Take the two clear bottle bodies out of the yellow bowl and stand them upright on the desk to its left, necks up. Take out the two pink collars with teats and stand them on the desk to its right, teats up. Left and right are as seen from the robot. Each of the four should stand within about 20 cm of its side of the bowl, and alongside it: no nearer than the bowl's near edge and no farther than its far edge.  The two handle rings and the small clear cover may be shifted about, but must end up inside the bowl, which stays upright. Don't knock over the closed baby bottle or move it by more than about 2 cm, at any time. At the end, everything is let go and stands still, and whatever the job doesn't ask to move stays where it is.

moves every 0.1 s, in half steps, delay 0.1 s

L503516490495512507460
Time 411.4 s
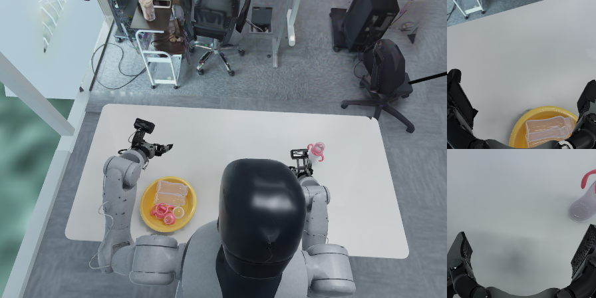C564 R584783369493560580600501508121e586775245 L438743379527558577594502466121e409754268

L505532481490522516460
L505562463483534525460e442446474
L513584448478546531478e429428468
L508596442473550536490
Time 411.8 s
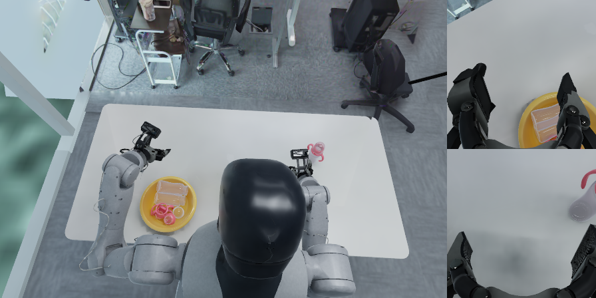C564 R584783369493560580600501508121e586775245 L440751373534567566584510447073e403748266

L511590446474550534500
L508580453476548534500e450418517
L508570456476548534500e450406535
L502566457475550536500
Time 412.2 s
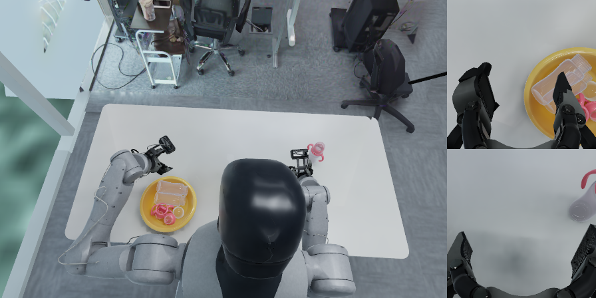C564 R584783369493560580600501508121e586775245 L443769362534585539555516418068e393735267

L505564461476550534500
L507560465478550533500e506484560
L511560464478550531500e513492563
L509560464476550534500
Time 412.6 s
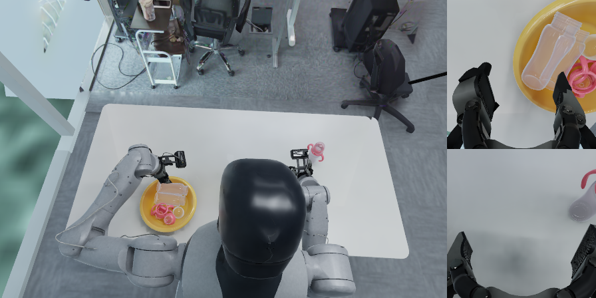C564 R584783369493560580600501508121e586775245 L444783353521597512517509402068e391727278

L513560464476550532500
L513546474483540525500
L503532481489530520500
L501514492495516511500
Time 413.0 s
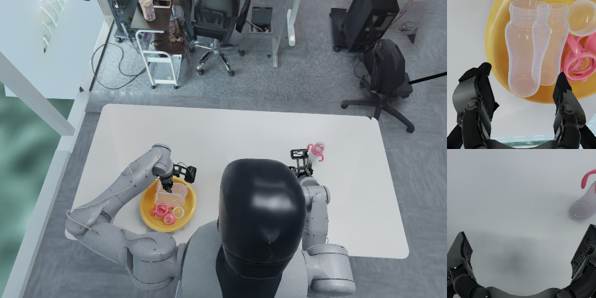C564 R584783369493560580600501508121e586775245 L446794346502600494484494401068e394724290

hold
hold
hold
hold
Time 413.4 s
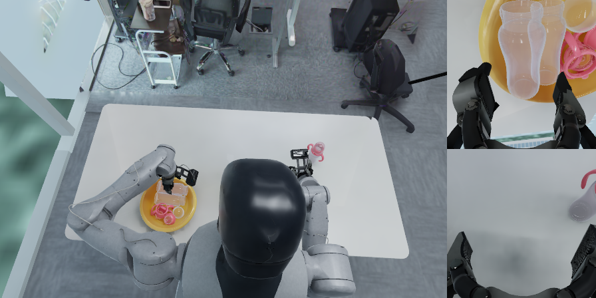C564 R584783369493560580600501508121e586775245 L446795345498600493480493402068e395722292

L498518502
L500536502500504500500
L501554496e502482516
L496558499498504500500
L494544499
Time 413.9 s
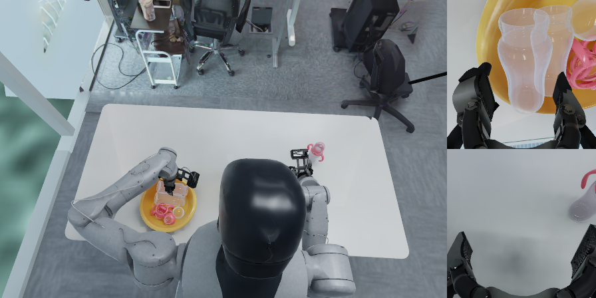C564 R584783369493560580600501508121e586775245 L446803346499600493478493403068e395721294

L501528494
L501514496498500500460e501492506
L500506498500500500460e499488506
L498500502500500500460
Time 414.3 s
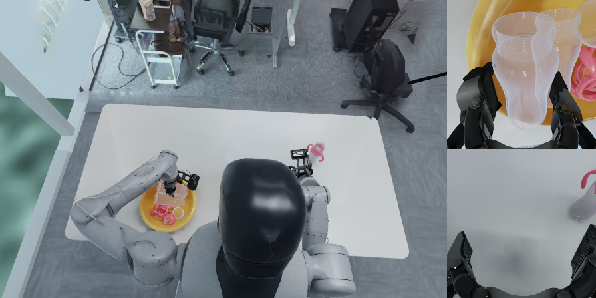C564 R584783369493560580600501508121e586775245 L446808345499600492477492403060e396722295

L498500500500500500460
L500500500500500500460
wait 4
L500480500507492493490
L502458500512484484490
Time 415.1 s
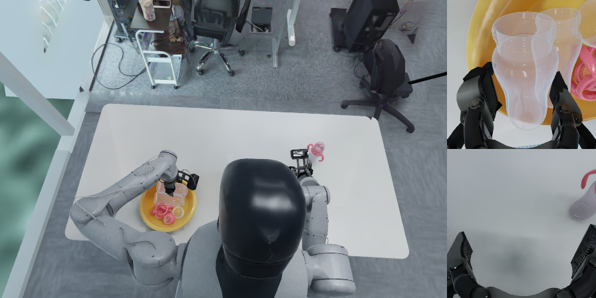C564 R584783369493560580600501508121e586775245 L446807345500600493479494403060e395720293

L480440505523472475490
L465434507530464468490
L432446507530462468490
L420460507530462466490
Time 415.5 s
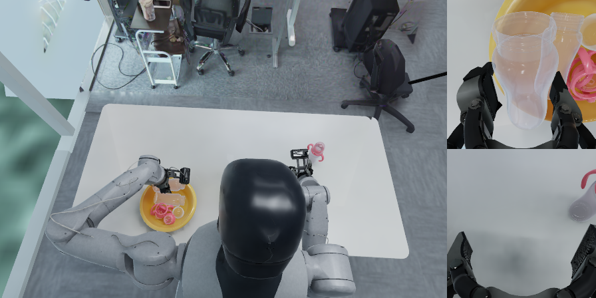C564 R584783369493560580600501508121e586775245 L442796347520597513501513401060e387708279

L410468505528460468490
L409472501526460468490
L413480500526462466490
L411488500526460468490
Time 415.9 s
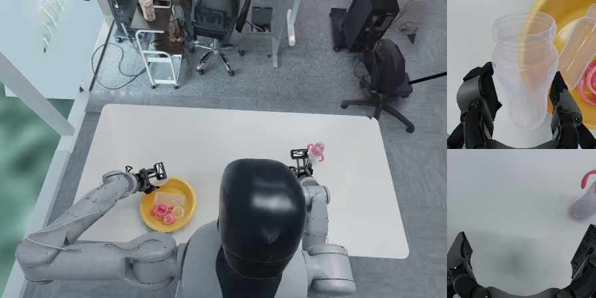C564 R584783369493560580600501508121e586775245 L427787351538582543534530411060e384691262

L415500500526460466490
L419506499526460466490
L421518499526460466490
L425526500528460466490
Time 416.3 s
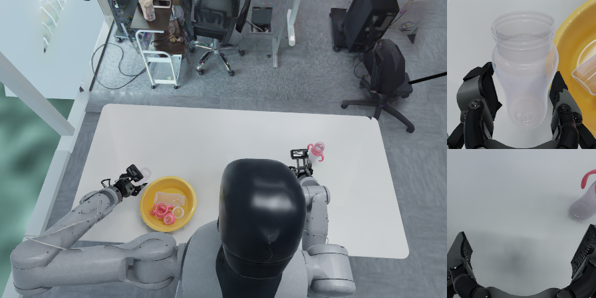C564 R584783369493560580600501508121e586775245 L411785353540559570566534434060e384687258

L431538500526462466490
L435542499525462464490
L436542501527462464490
L436544501528462466490
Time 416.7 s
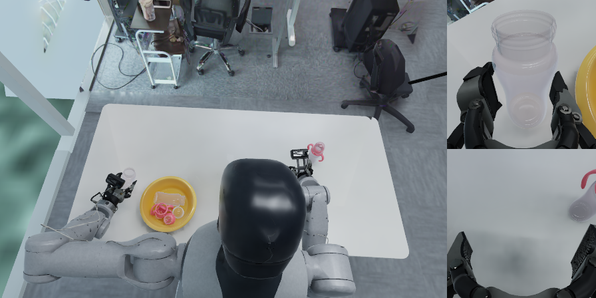C564 R584783369493560580600501508121e586775245 L396790355528531591590524464060e384698265

L440544502526464468490
L446544502524468468490
L465550499514480482490
L486558498505492493490
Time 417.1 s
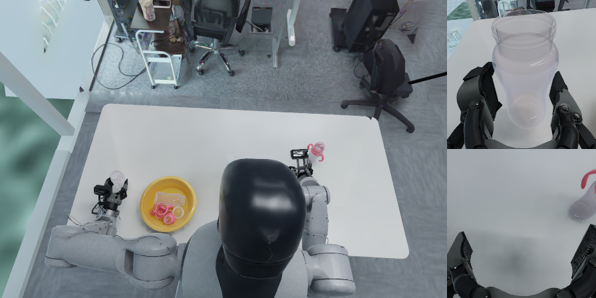C564 R584783369493560580600501508121e586775245 L384797356509508599599506491059e386715273

L494542499
L500528498e509532493
L498510498e503514490
L496504499
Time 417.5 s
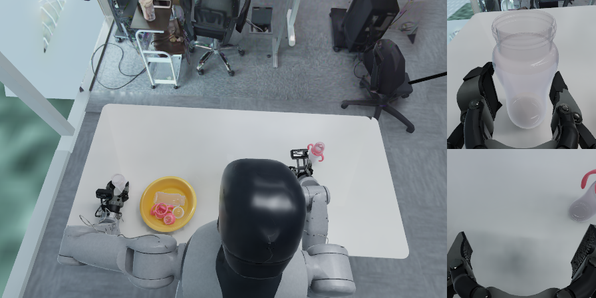C564 R584783369493560580600501508121e586775245 L383805356507507600600504493059e389724274

hold
hold
hold
hold
L500500500500500500524
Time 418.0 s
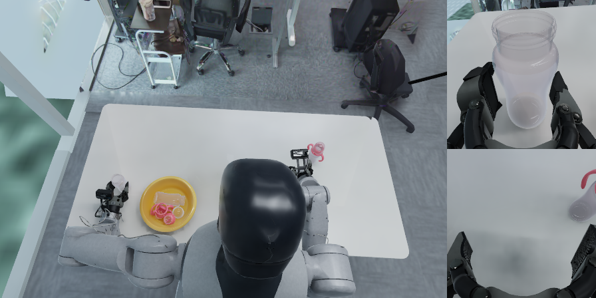C564 R584783369493560580600501508121e586775245 L382805356507506600600504493059e389725274

L500500500500500500524
L500500500500500500520
L500500500500500500505
hold
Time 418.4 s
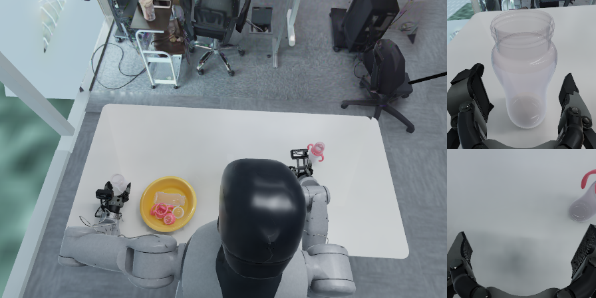C564 R584783369493560580600501508121e586775245 L382805356507506600600504493082e389724273

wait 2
L499490480495506505500
L498482460488512512500
L503472433479520521500
L517468417471528526500
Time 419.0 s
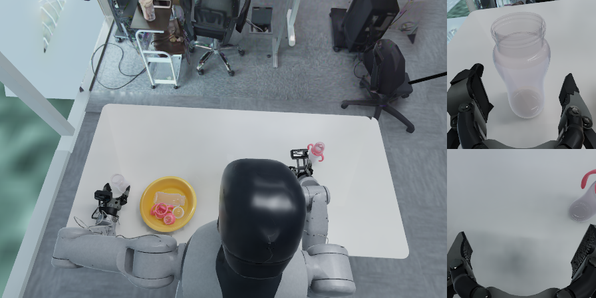C564 R584783369493560580600501508121e586775245 L383803350513513598599509486082e387717271

L543468417468532529500
L566470426466534531500
L579476445466536531484
L576478463466536533485
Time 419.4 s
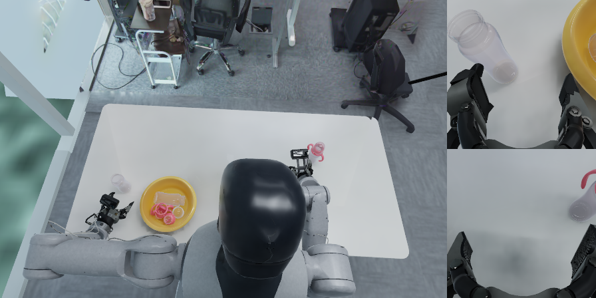C564 R584783369493560580600501508121e586775245 L394799333530543585588523458080e384695264

L572486492468536533490
L568492511468538531500
L568494525468538531500e509466505
L565496531470538532500e504484512
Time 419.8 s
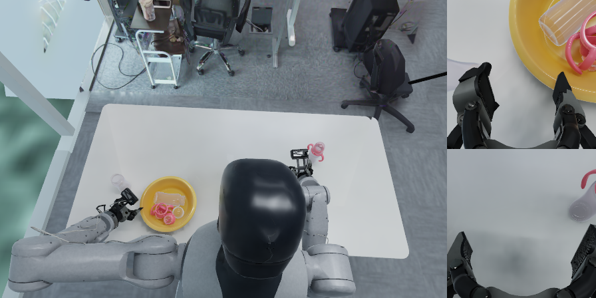C564 R584783369493560580600501508121e586775245 L408799330536571560566526429067e385682260

L566500527468540533500
L567500529468540533500
L569498535470538530500
L572498538470538530500
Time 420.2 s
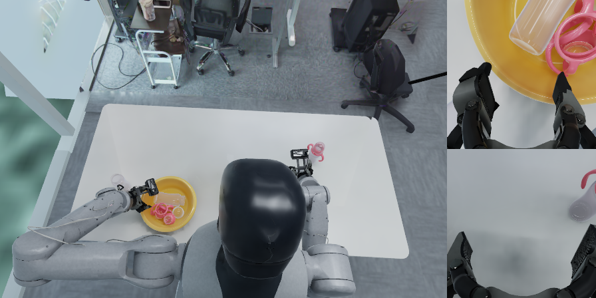C564 R584783369493560580600501508121e586775245 L419801332527592527537516408067e385687264

L572498538470538528500
L572498540472538528500
L572500540470538528500
L576502538468540529500e573616629
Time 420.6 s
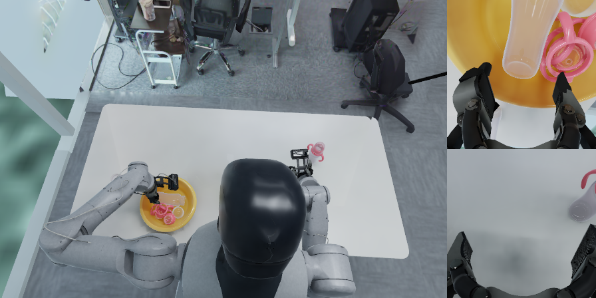C564 R584783369493560580600501508121e586775245 L431803336507600497509496400067e387711277

L565502533473534524500e567544630
L551500529480526519500e555480616
L513496520492512513500
L498494512501504506500
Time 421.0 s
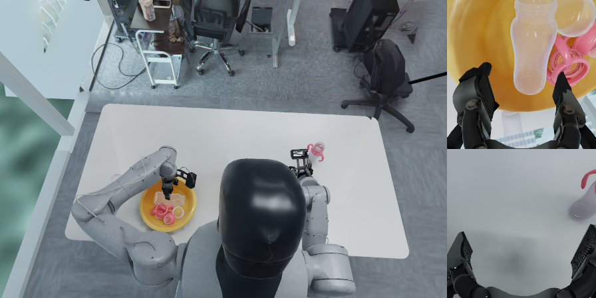C564 R584783369493560580600501508121e586775245 L442803341491597479491478403067e397720298

L496498503
hold
hold
L499510494
L498522488500502500500
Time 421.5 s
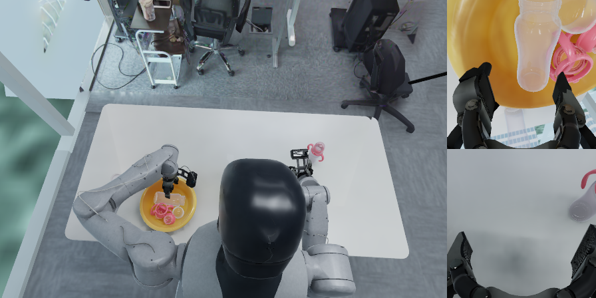C564 R584783369493560580600501508121e586775245 L442803342489597480490479403067e398719300

L500542474498506498500
L502556467498508498500e500502498
L500556468498506498500e500498502
L493548477
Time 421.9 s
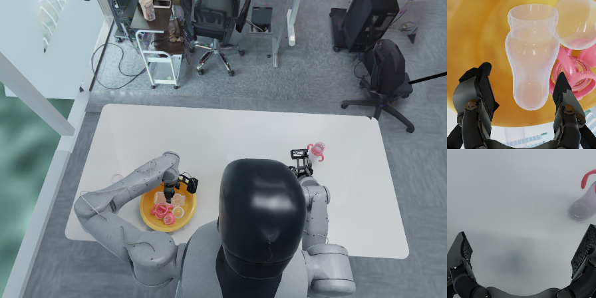C564 R584783369493560580600501508121e586775245 L442812337489597480486479403067e398721299

L494532487
L497520490
L501508496500500500460e501490508
L500504498500500500460e501488508
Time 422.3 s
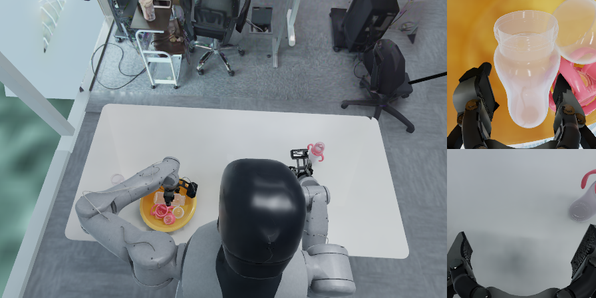C564 R584783369493560580600501508121e586775245 L441818335489597480486479403064e398721298

L498500500500502500460
L500500500500500500460
L500500500500500500460
hold
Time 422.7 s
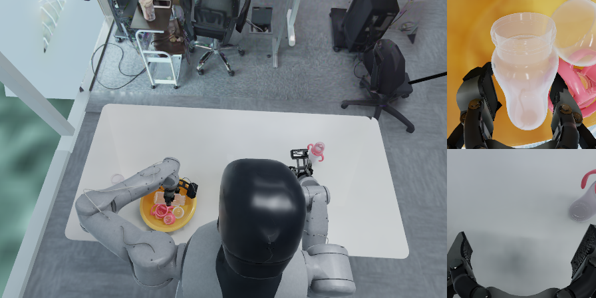C564 R584783369493560580600501508121e586775245 L441818335489597480485479403060e398719299

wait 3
L501480506504496497490
L502458514507492493490
L502428526514484486490
L500410532520480481490
L481414523527474478490
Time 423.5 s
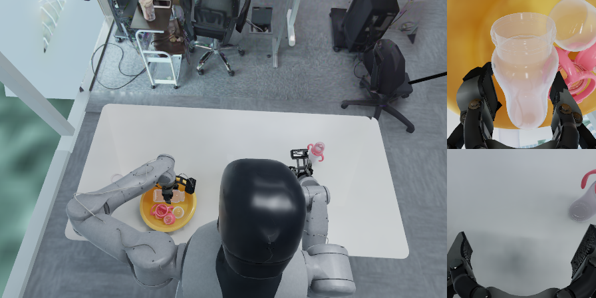C564 R584783369493560580600501508121e586775245 L442808338498599486492486401060e393714293

L467428513529470474490
L443448496530466472490
L432458487534462469490
L422466477534460469490
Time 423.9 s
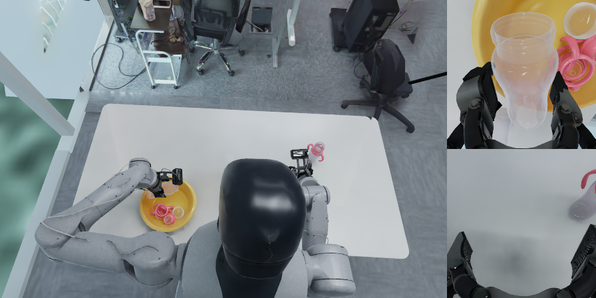C564 R584783369493560580600501508121e586775245 L437795341517598507511505401060e385703276

L424470476532460469490
L426478474530460470490
L428486476532460469490
L428498474530460468490
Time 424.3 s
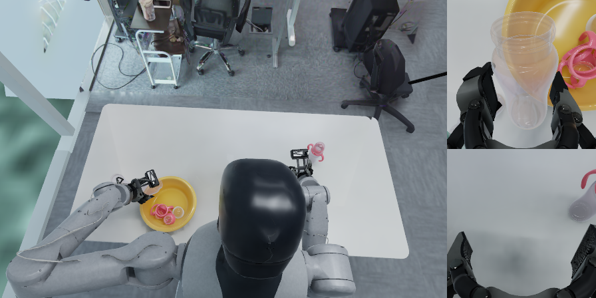C564 R584783369493560580600501508121e586775245 L421787339535583544546526415060e385687251

L428506474530460468490
L432516477530460468490
L436526477530462468490
L438532478532462467490
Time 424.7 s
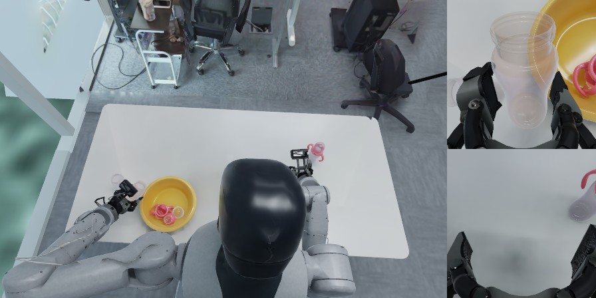C564 R584783369493560580600501508121e586775245 L407787336536558573574529440060e386685246

L441538480532462467490
L443542480530462468490
L447540481530464468490
L451542481528468470490
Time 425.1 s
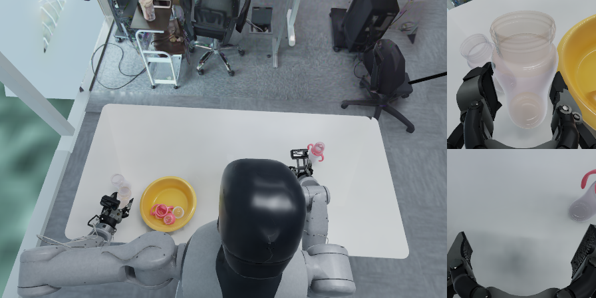C564 R584783369493560580600501508121e586775245 L394791333522528594594519472060e384696257

L455546482526470472490
L475558483514482482490
L482564484509486489490e515586480
L488554486503492495490e513564478
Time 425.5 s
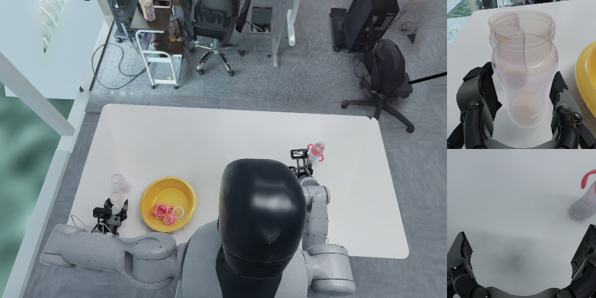C564 R584783369493560580600501508121e586775245 L387799332509510599599506491060e385713272

L492534489
L497512496
hold
hold
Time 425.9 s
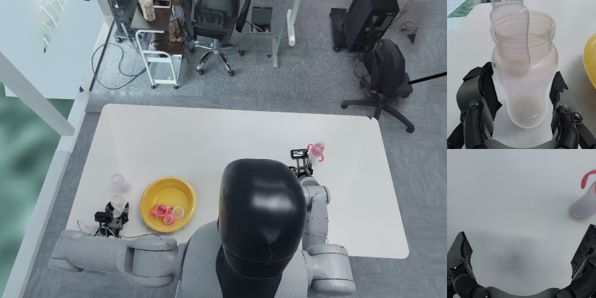C564 R584783369493560580600501508121e586775245 L386805331507509599600505493060e387721269

hold
L498500500502500500524
L500500500502500500524
L500502500500500500520
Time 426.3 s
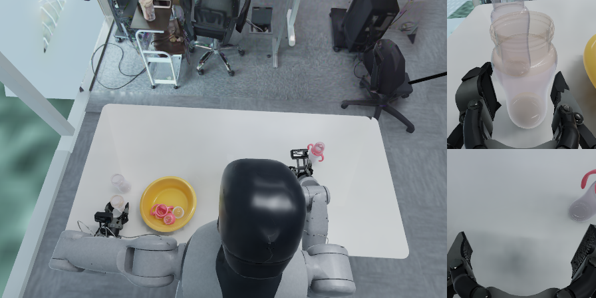C564 R584783369493560580600501508121e586775245 L386805331507508599600505493070e387721269

L500502500500500500505
hold
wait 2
L499490480495506505500
L498480460489512512500
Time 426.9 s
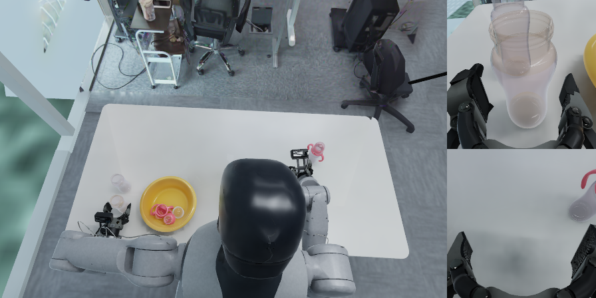C564 R584783369493560580600501508121e586775245 L386805330508508599600505492083e387720269

L502474431481520521500
L514472413476528528500
L536478414470532532500
L556488424469534537500
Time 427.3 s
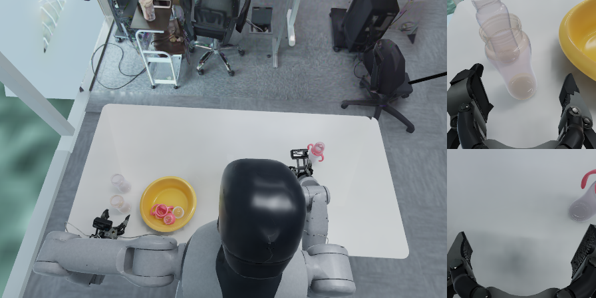C564 R584783369493560580600501508121e586775245 L390800316522525594594519473083e384706266

L566490450468536535488
L563490473468538535488
L558484510473538536492
L555486529473538538500
